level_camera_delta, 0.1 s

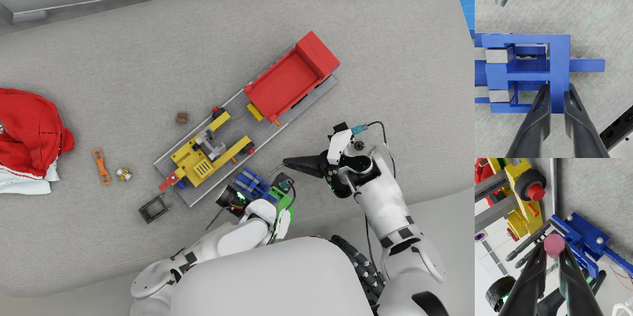R 114 972 81, -86 49 15, 38 80 -46, 9. L 60 999 9, 15 92 36, 82 9 -57, 10. Camera 1023, 1 100 9, 100 -1 0

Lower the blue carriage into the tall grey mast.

R500500500500500500491 L499492500499510500490
